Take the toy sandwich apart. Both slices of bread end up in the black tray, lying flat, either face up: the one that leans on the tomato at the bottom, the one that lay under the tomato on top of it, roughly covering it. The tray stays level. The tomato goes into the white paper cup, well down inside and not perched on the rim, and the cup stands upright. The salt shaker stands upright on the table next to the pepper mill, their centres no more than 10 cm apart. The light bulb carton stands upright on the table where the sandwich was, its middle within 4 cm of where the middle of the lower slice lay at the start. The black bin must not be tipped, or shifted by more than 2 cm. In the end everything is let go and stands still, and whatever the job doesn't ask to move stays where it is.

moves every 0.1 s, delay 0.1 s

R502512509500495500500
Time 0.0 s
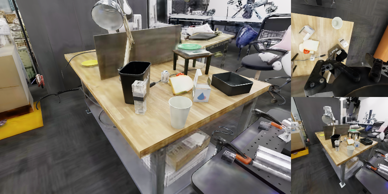C530 R526502405472596493425473439089e627427322

R504523518499489499500
R504529524498488499500
R502526523498489499500
R502523520499488500500
R504524520499489500500
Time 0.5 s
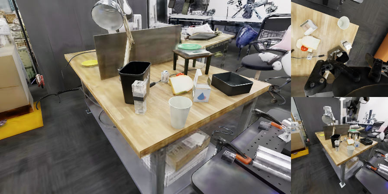C530 R529514414476596486437474427089e620427331

R503525522499489500500
R503525522499488499500
R502525520499488499500
R503525521498488499500
R504524521498488500500
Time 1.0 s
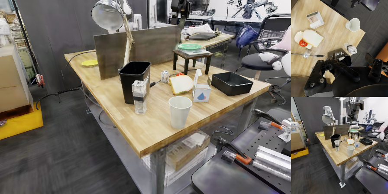C530 R531528424481596480454474415089e610428343

R504524522498489500500
R504525521499489499500
R503525521499488499500
R504524521499489499500
R505524523498489499500
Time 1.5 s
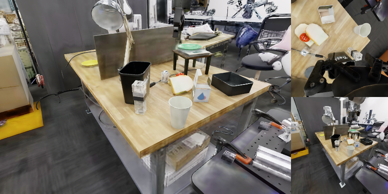C530 R533541435487596475473472408089e599433356

R504525522498488499500
R504525521499488499500
R505525522499488499500
R505524522499488499500
R504524522498489499500
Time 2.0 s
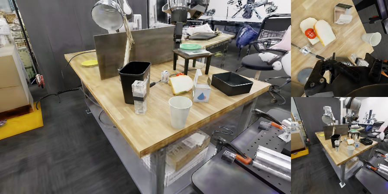C530 R536555446495596471493471405089e590442368

R504526521498489499500
R504525522499488499500
R504523522499488499500
R504525522499488499500
R504525522499489499500
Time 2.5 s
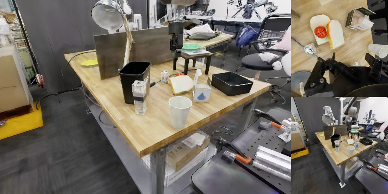C530 R538569457503595469514469406089e584454380

R504523520499490499500
R502513512499493499500
R502509510499495499500
R502509510499494499500
R503512511499495499500
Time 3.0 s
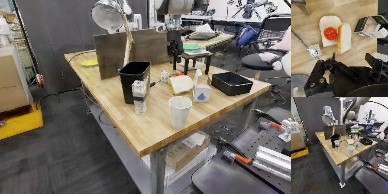C530 R539578465509594468527467409089e580464388

R502511509499496500500
R501505506500496500500
R501504505500497500500
R501506505500497499500
R501506505
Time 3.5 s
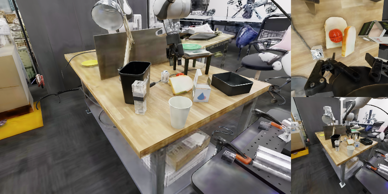C530 R540582469511594469533467412089e579470391

R501505505499498500500
R501504504499497500500
R501502503
hold
hold
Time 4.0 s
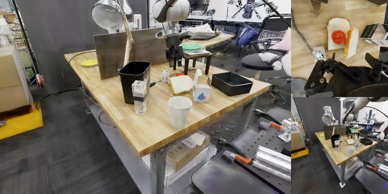C530 R541585471513594468536466413089e579474393

hold
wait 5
R501509494500502500471
R502519488500504500471
R502526486501504501473
R502524488501504501483
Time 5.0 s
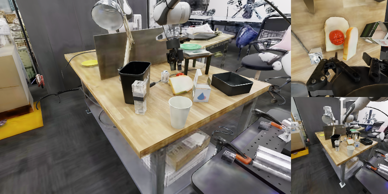C530 R541589468512594468533465412072e579473393

R502522490500502500493
R502523491
R501520494
R500514496
R502500493
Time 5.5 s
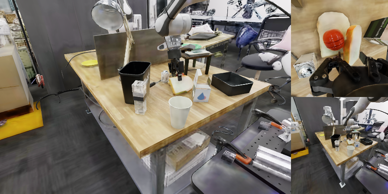C530 R543600463512594467531465411060e578473392

R504492488
R506488484
R506488484
R507491485
R508491485
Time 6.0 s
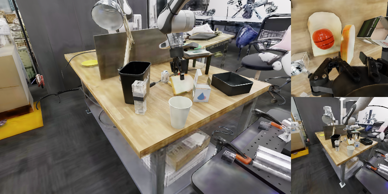C530 R545596456512594467531465412060e580467389

R505494491
R502499497
R500503502
R501503502
hold
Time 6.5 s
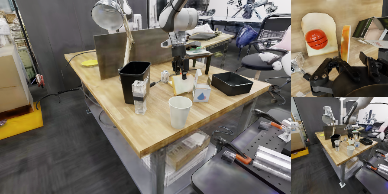C530 R546594453511594467531465411060e581462387

hold
hold
hold
R500500500500500500460
R500500500500500501460
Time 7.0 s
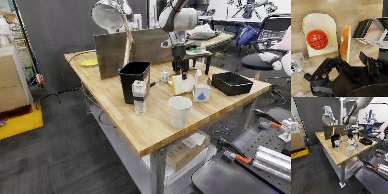C530 R547594453512594468531465411059e581462387

R499500500500500501460
R500500500500501500460
R500500499500500500461
R500500499500500500470
R500499500500500500480
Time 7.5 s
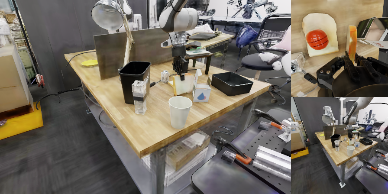C530 R546594453511594467531466411016e581462387

R500499500500500500489
R500500500500500500491
R500500500500500500491
R500500500500500500491
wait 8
R502482510500502500491
R503464520500504500491
R507462525500511500491
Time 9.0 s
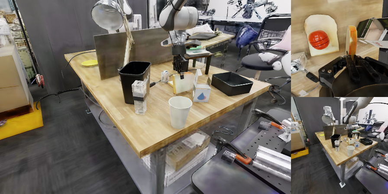C530 R547590456510594468529466410010e581462387

R508476523499517500491
R510492517499519500491
R510492514499518500491
R514488511500518500491
R519488509500518500491
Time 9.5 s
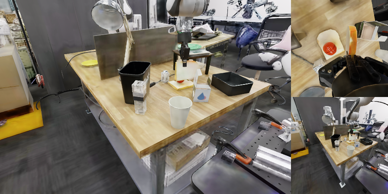C530 R552579467501594466500466406010e587461389

R527488508500518501491
R529487507500518501491
R518492503500511501491
R517493501500509500491
R522493502500512500491
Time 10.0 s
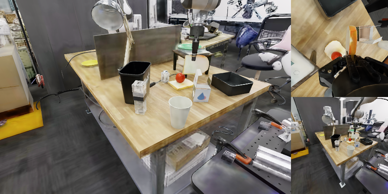C530 R565573471491594468473466410010e593456388

R529490503501512501491
R530488502500513501491
R527491500500516500491
R517495500500511500491
R521495498501511501491
